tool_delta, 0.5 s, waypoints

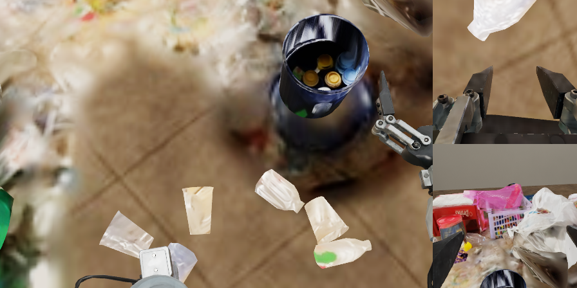R 246 688 300, -10 9 99, 99 0 10, 101. L -70 1102 23, 0 100 1, 98 -1 17, 45. Camera 1192, 0 96 29, 100 0 0

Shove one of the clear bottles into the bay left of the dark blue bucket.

R501500500 L510499574501500498499
